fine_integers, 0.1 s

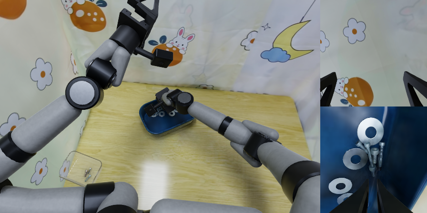R 517 99 35, 26 14 -95, 73 62 29, 10. L 454 143 547, 92 -39 8, 23 34 -91, 89. Camera 9 79 830, 53 4 -84, 8 -100 0
51694,9909,3489,12502,26576,3528,1050,45418,14320,54692,-5984,15068,-12352,8917

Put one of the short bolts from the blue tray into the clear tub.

51873,10236,2458,12494,26582,3565,1029,45407,14303,54703,-5982,15068,-12352,8899
